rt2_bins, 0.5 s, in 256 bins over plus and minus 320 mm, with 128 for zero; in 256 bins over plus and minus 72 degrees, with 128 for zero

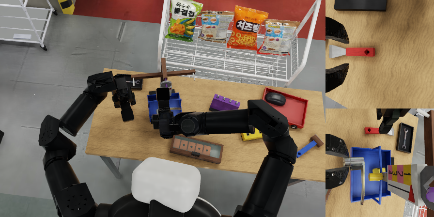R 443 50 168, 43 12 -89, 20 -98 -3, 21. L 533 221 64, 13 4 -99, -31 95 0, 47. Camera -8 16 1328, 39 2 -92, 9 -100 2

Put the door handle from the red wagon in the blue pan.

0 134 130 123 128 126 126 255 128 128 128 128 128 128 125
